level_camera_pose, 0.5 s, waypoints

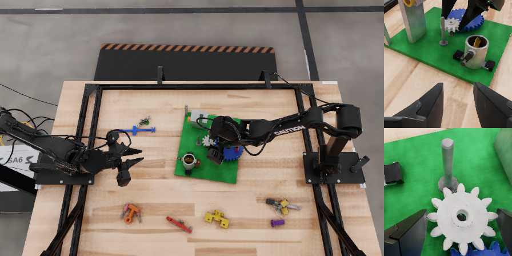R 67 990 402, -56 79 25, 39 -1 92, 54. L -184 896 313, 84 46 31, 34 0 -94, 21. Camera 1042, 0 91 42, 100 1 0
R517747350444579525539499592054 L454724328584546531534500406021

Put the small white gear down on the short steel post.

R517750350440577523537501593038 L454724328583545532535500406022
